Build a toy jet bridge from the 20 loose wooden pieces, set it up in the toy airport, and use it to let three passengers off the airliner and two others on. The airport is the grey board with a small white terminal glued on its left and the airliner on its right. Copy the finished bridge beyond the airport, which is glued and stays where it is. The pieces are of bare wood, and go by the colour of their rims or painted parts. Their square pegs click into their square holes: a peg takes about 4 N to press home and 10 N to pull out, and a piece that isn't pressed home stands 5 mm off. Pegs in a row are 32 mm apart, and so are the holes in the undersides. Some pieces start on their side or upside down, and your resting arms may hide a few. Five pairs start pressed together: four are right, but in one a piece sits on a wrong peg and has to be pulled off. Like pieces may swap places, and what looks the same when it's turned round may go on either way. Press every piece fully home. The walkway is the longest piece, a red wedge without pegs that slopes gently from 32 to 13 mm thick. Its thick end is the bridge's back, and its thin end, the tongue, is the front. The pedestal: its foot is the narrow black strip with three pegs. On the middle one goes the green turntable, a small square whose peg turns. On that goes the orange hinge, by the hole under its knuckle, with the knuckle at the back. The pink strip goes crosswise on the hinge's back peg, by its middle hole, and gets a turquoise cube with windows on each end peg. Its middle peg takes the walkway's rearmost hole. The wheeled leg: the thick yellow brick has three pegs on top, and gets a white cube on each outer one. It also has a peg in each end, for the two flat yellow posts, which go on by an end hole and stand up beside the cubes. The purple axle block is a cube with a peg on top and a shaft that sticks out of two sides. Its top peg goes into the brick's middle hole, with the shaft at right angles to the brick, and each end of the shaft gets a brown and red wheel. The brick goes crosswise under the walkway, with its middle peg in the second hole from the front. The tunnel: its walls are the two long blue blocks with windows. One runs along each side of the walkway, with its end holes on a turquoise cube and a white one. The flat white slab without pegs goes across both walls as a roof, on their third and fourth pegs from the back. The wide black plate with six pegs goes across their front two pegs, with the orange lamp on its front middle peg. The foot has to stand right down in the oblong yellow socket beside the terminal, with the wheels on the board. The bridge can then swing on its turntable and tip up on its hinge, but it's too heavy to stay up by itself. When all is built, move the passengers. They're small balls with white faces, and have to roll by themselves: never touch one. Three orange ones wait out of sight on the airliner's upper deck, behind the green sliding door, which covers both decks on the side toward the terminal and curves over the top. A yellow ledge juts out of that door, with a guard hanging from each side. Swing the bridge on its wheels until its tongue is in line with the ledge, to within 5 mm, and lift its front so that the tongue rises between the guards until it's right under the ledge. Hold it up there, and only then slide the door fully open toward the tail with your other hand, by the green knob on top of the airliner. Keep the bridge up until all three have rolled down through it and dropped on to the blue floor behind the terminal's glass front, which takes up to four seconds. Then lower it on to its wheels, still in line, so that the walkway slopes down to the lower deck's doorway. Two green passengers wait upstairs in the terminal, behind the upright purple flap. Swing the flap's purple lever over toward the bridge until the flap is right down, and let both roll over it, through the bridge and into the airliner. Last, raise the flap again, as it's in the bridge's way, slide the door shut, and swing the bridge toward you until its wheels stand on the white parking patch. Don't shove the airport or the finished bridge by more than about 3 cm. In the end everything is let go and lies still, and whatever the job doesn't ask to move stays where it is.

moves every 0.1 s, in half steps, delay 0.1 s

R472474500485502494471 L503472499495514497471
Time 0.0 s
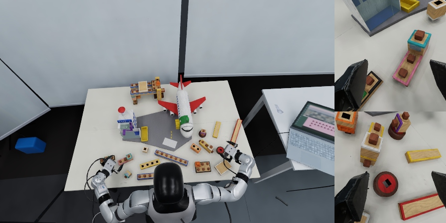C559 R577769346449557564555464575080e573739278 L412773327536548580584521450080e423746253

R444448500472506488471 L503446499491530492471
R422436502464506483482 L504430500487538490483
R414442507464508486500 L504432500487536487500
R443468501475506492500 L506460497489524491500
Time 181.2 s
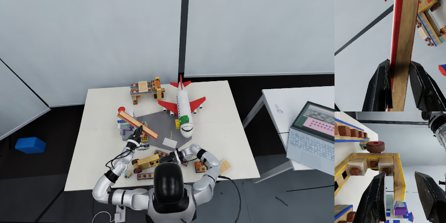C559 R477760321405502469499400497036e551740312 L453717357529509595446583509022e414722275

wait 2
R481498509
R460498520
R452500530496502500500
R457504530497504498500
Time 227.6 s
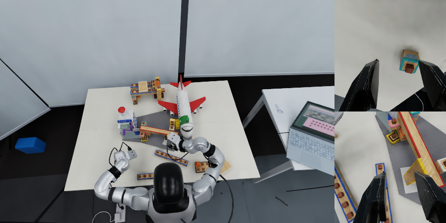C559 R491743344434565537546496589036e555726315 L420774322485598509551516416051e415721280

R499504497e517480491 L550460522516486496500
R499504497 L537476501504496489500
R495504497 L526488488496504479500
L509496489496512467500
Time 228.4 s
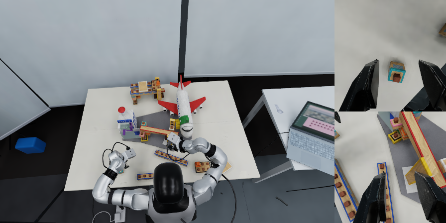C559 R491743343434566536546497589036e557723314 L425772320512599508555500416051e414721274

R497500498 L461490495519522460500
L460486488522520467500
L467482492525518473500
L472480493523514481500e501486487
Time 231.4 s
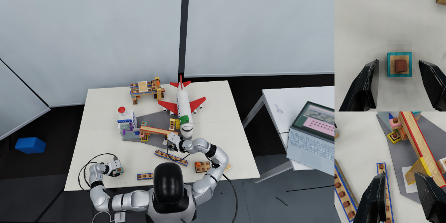C559 R491743343434566536546497589036e558722314 L415784313547586519536500407051e414729266

L502520497
L501510498
L501504498
L501504498
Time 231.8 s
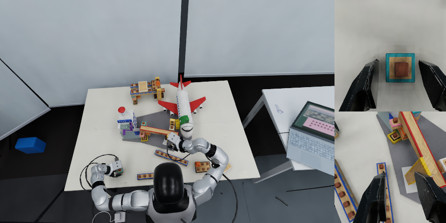C559 R491743343434566536546497589036e558722314 L415787313547587518536500407051e414731267

L501504498497502501467
L501504498497502501467
L501504498500502500479
L501504498500500500488
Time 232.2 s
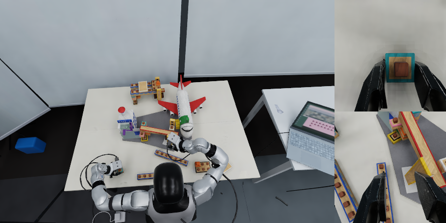C559 R491743343434566536546497589036e558722314 L415787313546587518536500407031e414731267

L501502498500500500488
L501504498498500499488
hold
hold
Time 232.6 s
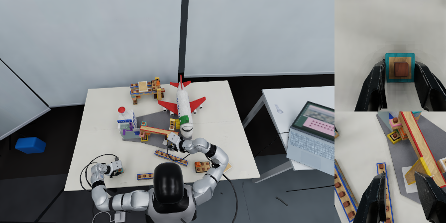C559 R491743343434566536546497589036e558722314 L415787313546587518535500406031e414731267

L503472502
L507440504500496500490
L521430531501484498490
L536434568506472497490
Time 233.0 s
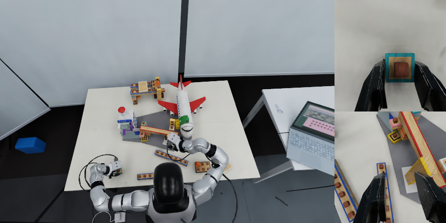C559 R491743343434566536546497589036e558722314 L415783312545588516537497407031e414728266

L536460565506472497490
L533466559503470499490
L532468563502466501490
L527472553502472501490
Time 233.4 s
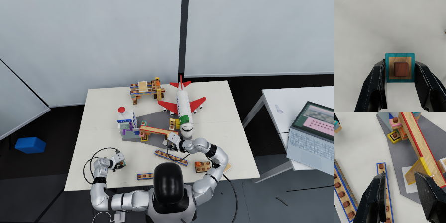C559 R491743343434566536546497589036e558722314 L421776323543587526552499415031e413724268

L527476549498470499490
L533476554498466499490
L530478548501472498490
L527482544497470501490
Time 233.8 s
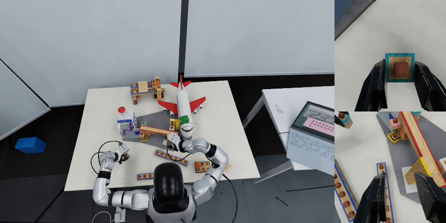C559 R491743343434566536546497589036e558722314 L427771333537586534567500426031e414725274

L528478551497466501490
L527476549500472500490
L521482543497468501490
L525476552499466502490
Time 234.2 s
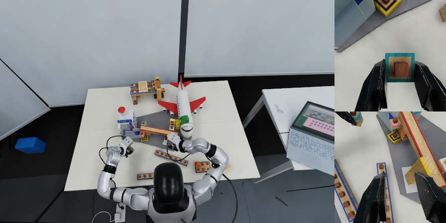C559 R491743343434566536546497589036e558722314 L432768342531587539579499439031e416728282

L527474549500472500490
L517478545496468502490
L518476555498464503490
L520474549501470503490
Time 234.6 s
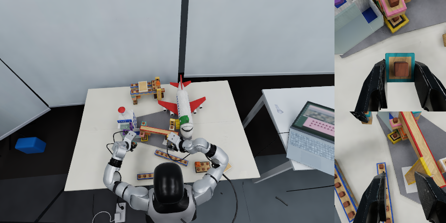C559 R491743343434566536546497589036e558722314 L438765351525587543588498453031e421730292

L510476546500468504490
L510470550502468504490
L528468551504472498490
L519484530501484498490
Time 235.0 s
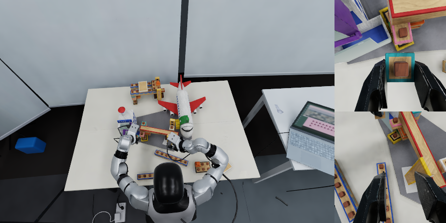C559 R491743343434566536546497589036e558722314 L441761360514587547596500471031e428728302

L518492525501488498490
L515490530504490500490
L520488533504490500490
L509484531506490501490
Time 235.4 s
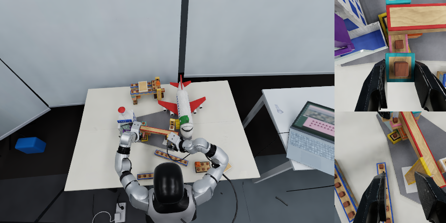C559 R491743343434566536546497589036e558722314 L445762364511588546598498479031e433727306

L507484527506492501490e512476512
L506482525506494501490e505476508
L511488521
L510496518
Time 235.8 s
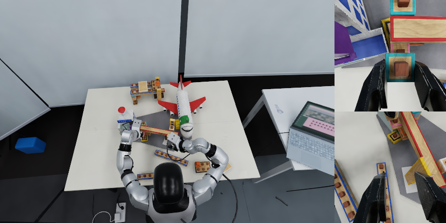C559 R491743343434566536546497589036e558722314 L445762367508588546599499485031e435725308

L510500515506502501490
L510492515506502501490
L507488511506502501490
L507490509
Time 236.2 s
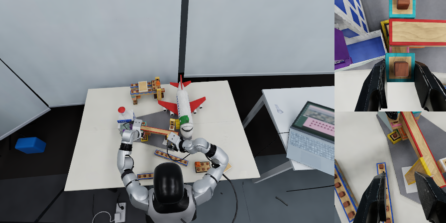C559 R491743343434566536546497589036e558722314 L446764368508588547599499485031e436725309

L506488506
L506488506
L506488506
L506490506
L504490505
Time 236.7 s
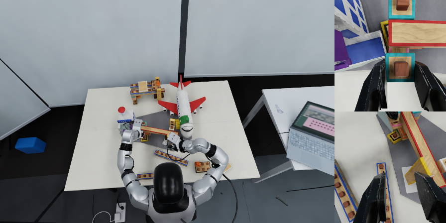C559 R491743343434566536546497589036e558722314 L446763368508588547599499485031e436725309

L502492504
L501494503
L499496502
hold
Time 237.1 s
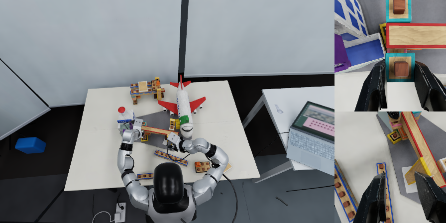C559 R491743343434566536546497589036e558722314 L446763369508587548599500484031e436725309

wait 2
L501500505
L504500509504500498490
L502506508
L502510504
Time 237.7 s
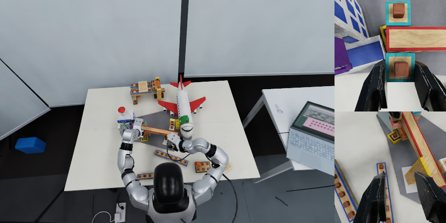C559 R491743343434566536546497589036e558722314 L447762370508586549599500484031e436724309

L500512500
L500510500
L500510500
L501510498
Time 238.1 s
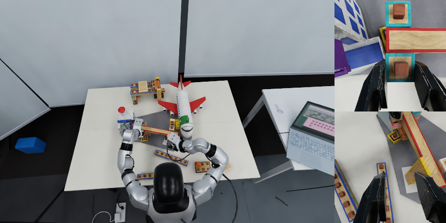C559 R491743343434566536546497589036e558722314 L447763370509586550599499484031e436725309

L501512498e493494496
L501514498e493492496
L504512498
L504510500
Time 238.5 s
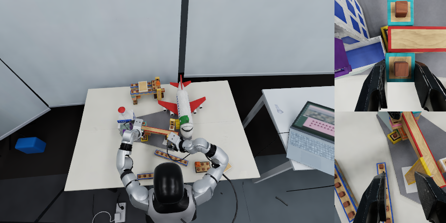C559 R491743343434566536546497589036e558722314 L446764370508586551599500484031e435724308

L504510498
L504510498
L504510498
L504510498
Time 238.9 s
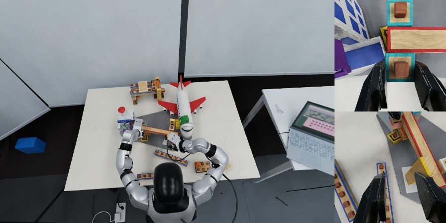C559 R491743343434566536546497589036e558722314 L446764370508586551599500484031e435724308

L504510498
L502510497
L502502497
L502494497
L503494499
L503494499
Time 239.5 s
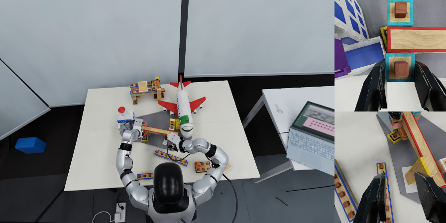C559 R491743343434566536546497589036e558722314 L446764370508586550599500484031e435724308

L502496501
L500500500
L500502500
L500504500
L500506500
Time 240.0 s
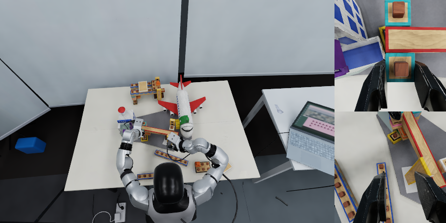C559 R491743343434566536546497589036e558722314 L447764370509586550599499484031e435723309

L500506500e497492498
L500504500e497492498
hold
hold
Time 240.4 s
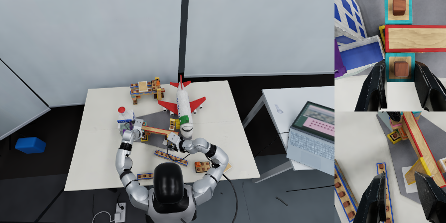C559 R491743343434566536546497589036e558722314 L447765370508586550599500484031e434723308

hold
hold
hold
hold
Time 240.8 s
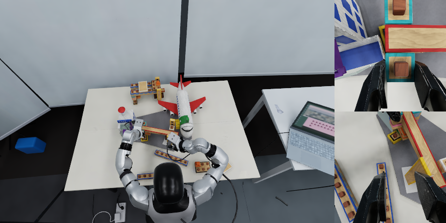C559 R491743343434566536546497589036e558722314 L447765370508586550599499484031e434723308

L499506497497498501490
L499514495
L498518492495500501490
L500516493
L499522490495502501490
L498526487493502500490
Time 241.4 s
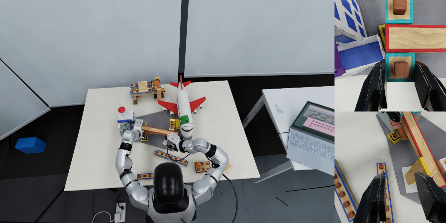C559 R491743343434566536546497589036e558722314 L447765370508586549599499485031e434723308

L499530486492502502490
L499530483491500504490
L498526485492500502490
L499524486492500502490
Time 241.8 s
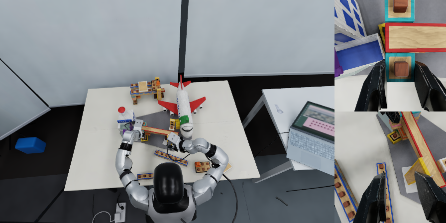C559 R491743343434566536546497589036e558722314 L447766370509587549599499484031e434724308

L499524486490500501490
L498524485492500502490
L498524485492500502490
L498522487492500502490
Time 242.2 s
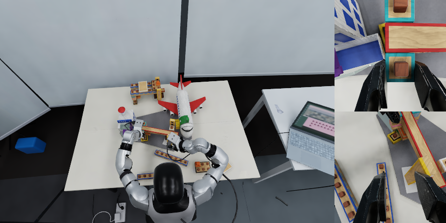C559 R491743343434566536546497589036e558722314 L447766370508587549599499485031e434724308

L499524486490500501490
L498524485490500501490
L499522486492502502490
L499524486492502502490
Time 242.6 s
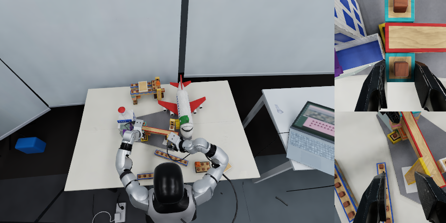C559 R491743343434566536546497589036e558722314 L447766370508587549599499485031e434724308

L498528485492502502490
L499530486494502503490
L499534486494502503490
L499538486494502503490
L498536485494500503490
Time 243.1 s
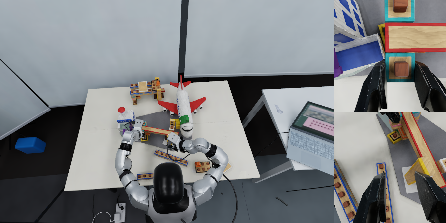C559 R491743343434566536546497589036e558722314 L447766370508586550599500484031e434724308

L498536485492500502490
L500536484492500502490
L498536485492500502490
L499536486492500502490
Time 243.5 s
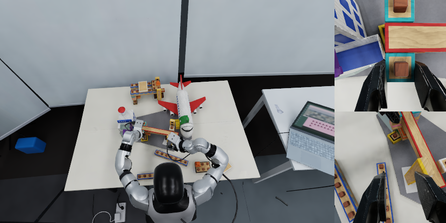C559 R491743343434566536546497589036e558722314 L447766370509586551599500483031e434724307

L498536485491500504490
L498536485489500503490
L500536484490500501490
L500514493496500500490
L501492503502500501490
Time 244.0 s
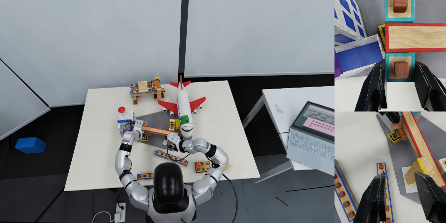C559 R491743343434566536546497589036e558722314 L447766370509586551599500483031e433724307

L499496502500500500521
L499498502502500501521
L499500502502500501516
hold
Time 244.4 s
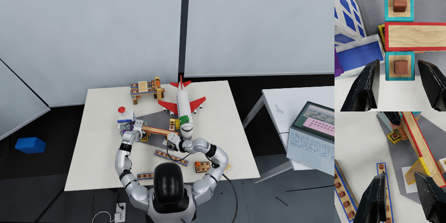C559 R491743343434566536546497589036e558722314 L447766370509586551599500483050e434724307

hold
hold
hold
R529504498500510504500 L498484496
R558510497499518509500 L496466491
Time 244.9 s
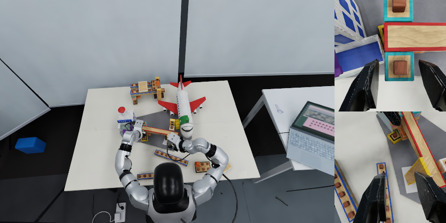C559 R492743343434566537547497588036e559722313 L447766370509585551599500483051e433724307

R573510494501524514500 L498456485
R567502489507520511500 L511456486502504504500
R566498486511518504500 L519462488504508509500
R570500483513518498500 L526464488506512513500
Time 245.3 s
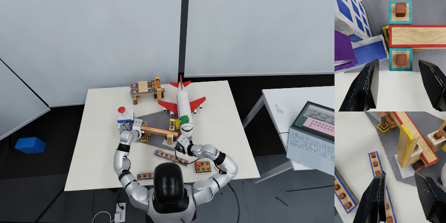C559 R505748341438564545559501581036e569724302 L446760368506585552599503483051e432722307

R546494490512512500500e532474438 L518476490504508509500e495482497
R517486499511504502500e515478467 L532482493510514515500e495490497
R497482505510500503500 L542494492512518523500
R499496502 L567502481516522524500
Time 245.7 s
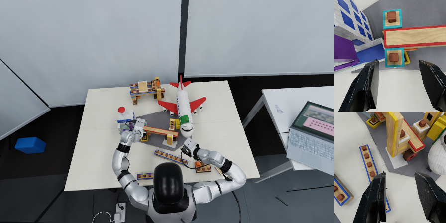C559 R512748340441562552564497577036e574721292 L449755367501583556597513478051e431721306

L577508471518522520500
R503502502 L569504474516518512500
L569500474519516504500
L569506466517514499500
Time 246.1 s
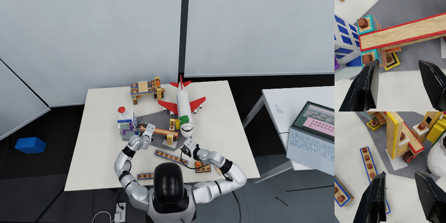C559 R512747340441561552564497577036e574721292 L460757363499577564591528469051e432727306

L577514460516516496500
L577512457517514491500
L576516454516512489500
L572518452516510489500
